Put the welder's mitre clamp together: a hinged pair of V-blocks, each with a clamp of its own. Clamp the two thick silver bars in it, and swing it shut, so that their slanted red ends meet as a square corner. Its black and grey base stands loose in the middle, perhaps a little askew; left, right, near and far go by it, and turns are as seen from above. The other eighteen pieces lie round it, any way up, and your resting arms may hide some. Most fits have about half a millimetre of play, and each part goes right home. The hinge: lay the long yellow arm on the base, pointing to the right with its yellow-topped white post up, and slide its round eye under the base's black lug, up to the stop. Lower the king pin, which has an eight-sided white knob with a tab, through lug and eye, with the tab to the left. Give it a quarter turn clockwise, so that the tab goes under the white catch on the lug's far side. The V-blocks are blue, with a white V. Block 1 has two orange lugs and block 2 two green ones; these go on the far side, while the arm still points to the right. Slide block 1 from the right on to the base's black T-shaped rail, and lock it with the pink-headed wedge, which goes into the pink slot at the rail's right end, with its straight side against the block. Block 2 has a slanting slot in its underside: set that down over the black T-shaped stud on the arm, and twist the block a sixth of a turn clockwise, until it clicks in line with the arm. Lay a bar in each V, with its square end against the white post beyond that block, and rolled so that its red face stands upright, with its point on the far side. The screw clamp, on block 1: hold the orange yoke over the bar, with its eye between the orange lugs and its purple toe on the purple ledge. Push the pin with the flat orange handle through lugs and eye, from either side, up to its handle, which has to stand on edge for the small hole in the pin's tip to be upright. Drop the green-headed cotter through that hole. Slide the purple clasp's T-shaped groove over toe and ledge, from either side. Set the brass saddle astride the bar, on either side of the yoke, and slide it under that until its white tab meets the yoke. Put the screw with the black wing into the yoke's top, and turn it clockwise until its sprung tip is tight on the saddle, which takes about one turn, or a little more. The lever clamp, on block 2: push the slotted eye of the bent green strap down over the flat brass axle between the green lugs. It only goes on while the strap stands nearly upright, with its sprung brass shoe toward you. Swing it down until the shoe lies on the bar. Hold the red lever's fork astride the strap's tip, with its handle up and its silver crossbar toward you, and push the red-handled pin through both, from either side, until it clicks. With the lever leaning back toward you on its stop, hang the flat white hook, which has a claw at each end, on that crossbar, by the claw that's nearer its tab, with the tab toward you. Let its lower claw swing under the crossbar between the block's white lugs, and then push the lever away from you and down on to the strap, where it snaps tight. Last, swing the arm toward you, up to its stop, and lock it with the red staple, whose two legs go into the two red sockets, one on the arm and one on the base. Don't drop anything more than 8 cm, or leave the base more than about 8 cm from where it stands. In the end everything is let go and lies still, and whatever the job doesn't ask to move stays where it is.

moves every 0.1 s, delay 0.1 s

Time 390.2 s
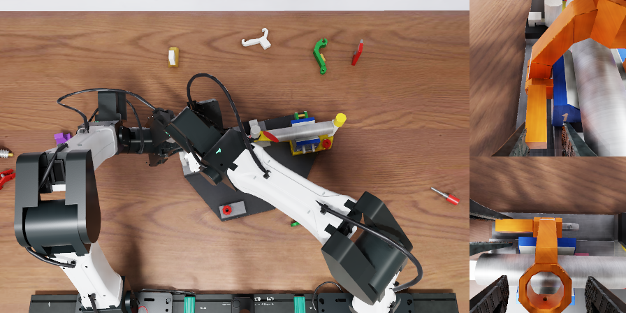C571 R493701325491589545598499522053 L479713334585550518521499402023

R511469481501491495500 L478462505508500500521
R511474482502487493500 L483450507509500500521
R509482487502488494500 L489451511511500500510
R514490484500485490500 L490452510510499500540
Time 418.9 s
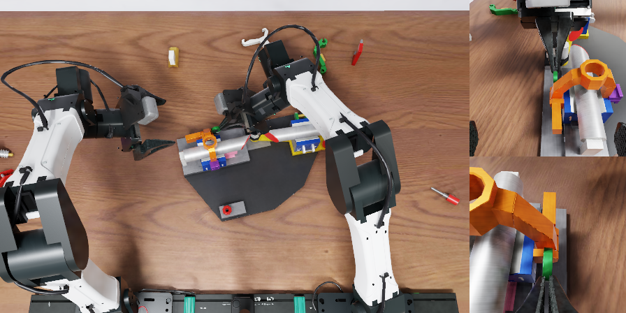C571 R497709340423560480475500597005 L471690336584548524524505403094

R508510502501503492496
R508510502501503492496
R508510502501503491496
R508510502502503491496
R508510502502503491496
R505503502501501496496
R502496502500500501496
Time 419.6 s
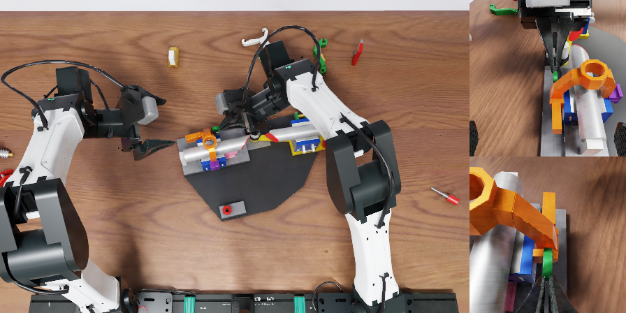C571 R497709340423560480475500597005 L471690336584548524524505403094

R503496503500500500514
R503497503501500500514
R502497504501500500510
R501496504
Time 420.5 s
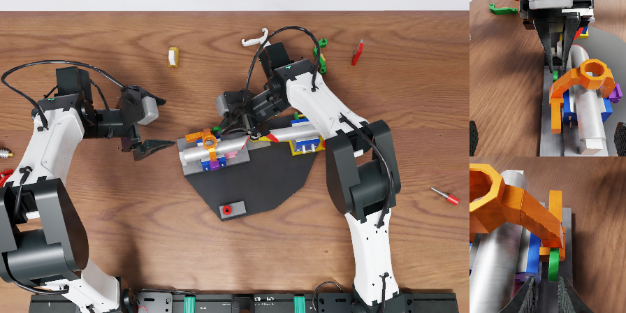C571 R498709338424560477473503596017 L471690335584550523524503403094

R524475517504503501500 L491503508500499509500
R531471525505506501516 L490504508499499510500
R533467529506508501516 L488506508498499511500
R528469526506507502508 L489507507499499510500
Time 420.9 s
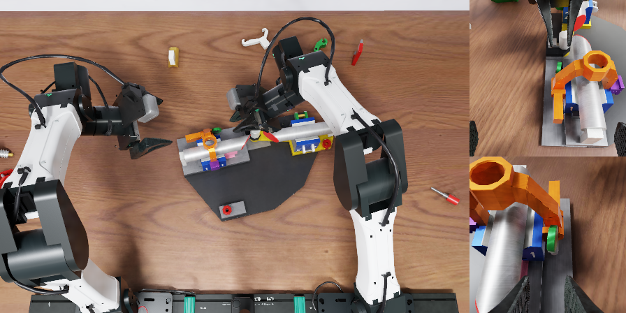C571 R506705342423560480478505598033 L468690336579556523525503403094

R529467525506507501540 L488509507498499511500
R531464524505508501540 L487508507498499511500
R531464524506508501520 L486508508498499511500
R533465523506509501523 L482510508497498514500
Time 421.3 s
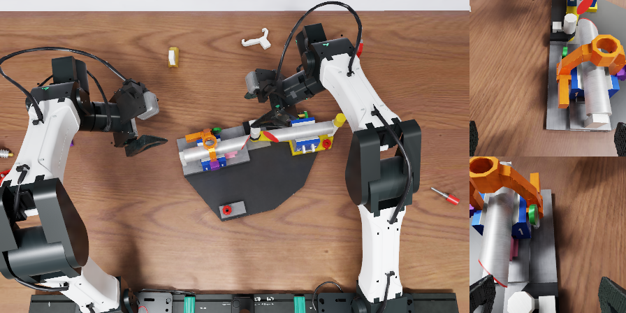C571 R515700348421560486486505599073 L466691337574564522526503403094

R534464521506509501522 L477512509496498518500
R529465517506508501510 L471514509495498522500
R524466514506506500500 L466516510495498524500
R515470509506504500500 L462518508494498526500
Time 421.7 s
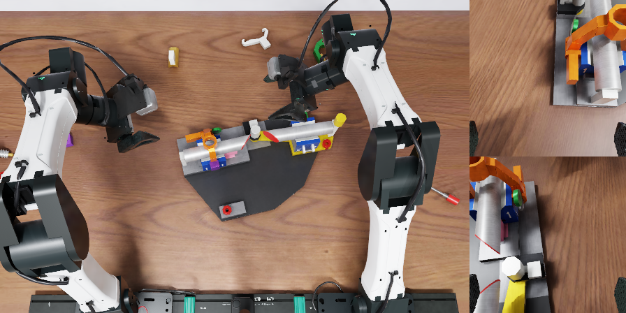C571 R525696353420560492495506600094 L459694339561577519527503404094

R508473508507502500500 L459518507494498527500
R505477505506501500500 L456518505494498528491
R505477505506501500500 L454518505493498528491
R505477505506501500500 L453518503492498529485
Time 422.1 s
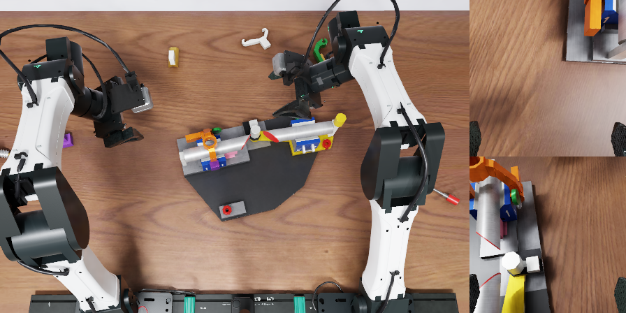C571 R525695353420560493495505600094 L449698340540591514528503404086

R505478505506501500500 L452518503492499529489
R505478505506501500500 L451517501492499529484
R505479505506502500500 L450515501492499529489
R505479505506502500500 L450514500492499529484
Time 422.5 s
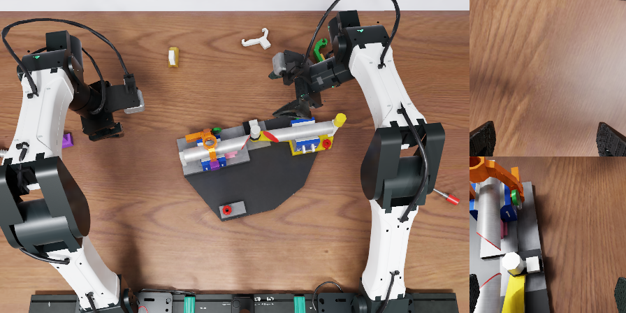C571 R525694353420560493495505600094 L437703341515599507528503404065

R505479504505502500500 L449513500492500529488
R505479504505501500500 L449512499491500529484
R505479504505501500500 L449511498491500529489
R505479505506502500500 L451510498491500528491
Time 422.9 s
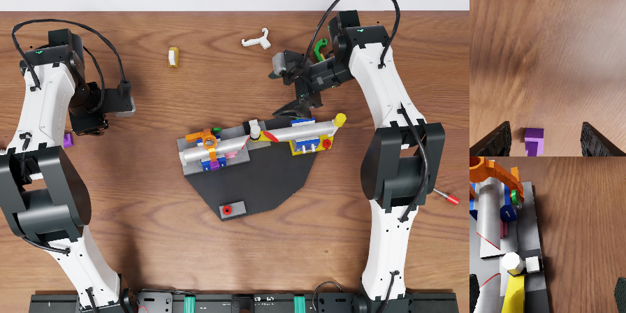C571 R525694353420560493495505600094 L424707341490599499527502404044

R505479505506502500500 L456507498492500526495
R505480503505502500500 L464504499494501521500
R505480503505501500500 L468502500495501519500
R505480503505501500500 L472502500496501517500
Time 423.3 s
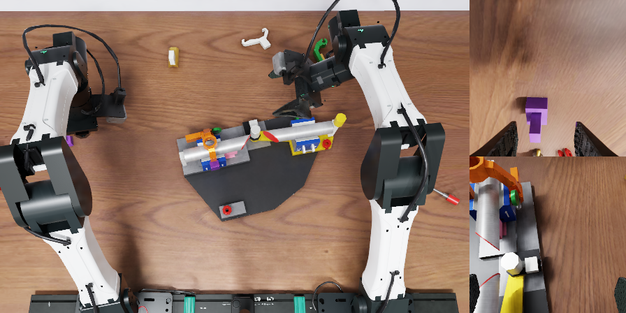C571 R525694354420560494495504600094 L415709339471596492527500404040

R505480503505502500500 L474503501496500515500
R505480504505502500500 L480502502498500511500
R505480502504502500500 L482502502498500510500
R505480502504501500500 L483501503498500510500
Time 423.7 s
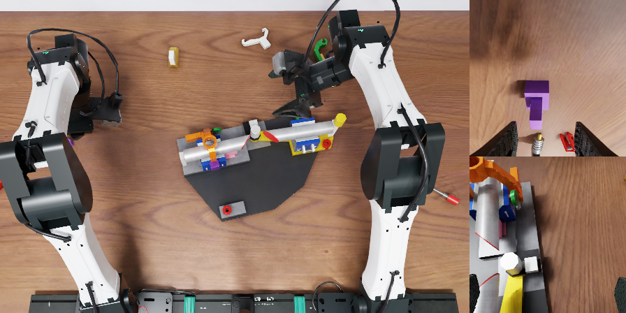C571 R525694354420560494495504600094 L411710339463592489526499404040

R505480503504501500500 L482502503498501511500
R505479504505502500500 L482503503498501511500
R505480505506502500500 L482502502498501511500
R505480504505502500500 L485502500497500509500
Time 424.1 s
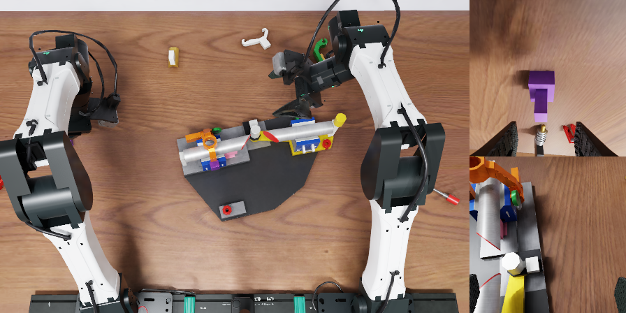C571 R525694353420560494495504600094 L408710339457590489526500403040

R505480503505501500500 L488503500497500507500
R505480503505501500500 L491503501498500505500
R505480503505502500500 L492501501499500505500
R505480504505502500500 L492500502499500504500
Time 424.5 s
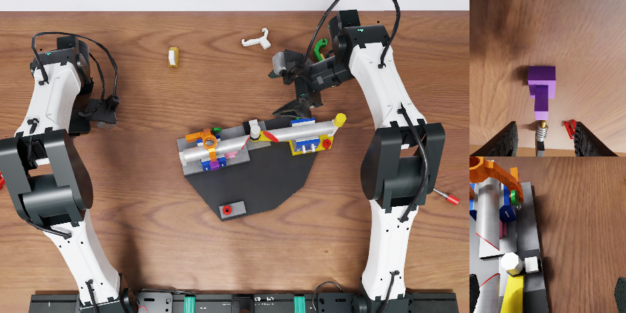C571 R525694353420560494495504600094 L407711339455588488525499403040

R505480503504502500500 L492500501499500504500
R505480503504501500500 L492500502500500504500
R505480503505501500500 L492500502500500504500
R505480504505502500500 L493500501499500504500
R505480504506502500500 L493500501499500504500
R505480503505502500500 L493500502499500504500
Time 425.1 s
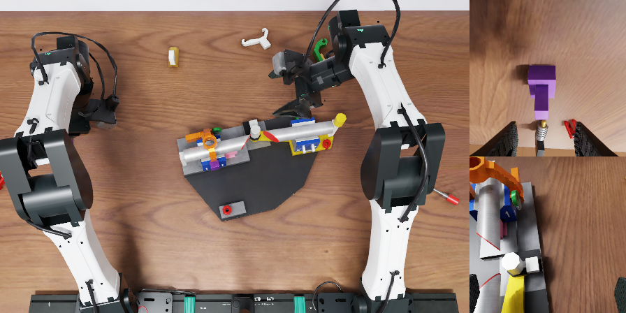C571 R525694354420560494495504600094 L407711339455588488525499403040

R505480503504501500500 L492500502500500504500
R505480502504501500500 L492500502500500504500
R505480503505502500500 L493500501499500504500
R505480504505502500500 L493500502499500504500
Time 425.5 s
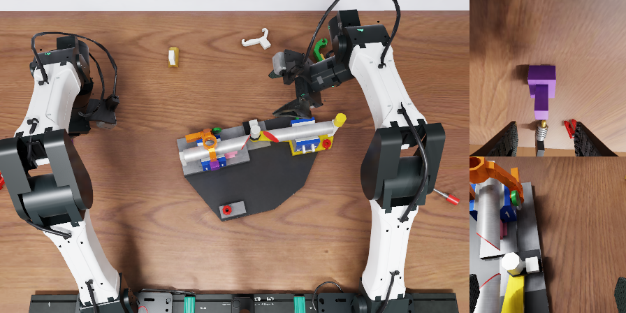C571 R525694353420560494495504600094 L407711339455588488526499403040

R505481503505502500500 L493500502499500504500
R505481503505501500500 L493500502500500504500
R505481502504501500500 L492500503500500504500
R505481502504502500500 L493500502499500504500
